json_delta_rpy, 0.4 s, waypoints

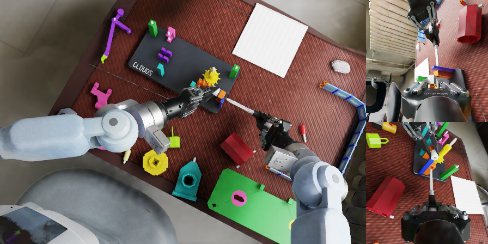R 518 -271 56, 44 50 -75, 87 -3 49, 18. L 517 -133 87, 73 -51 -46, -50 7 -86, 21. Camera 266 -169 1118, 13 7 -99, 45 -89 0

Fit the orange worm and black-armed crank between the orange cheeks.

{"right": {"grip": 0.00}, "left": {"position": {"x": -0.4, "y": 0.6, "z": -1.1}, "rotation": {"roll": 0.8, "pitch": 11.9, "yaw": 0.7}, "grip": 0.00}}
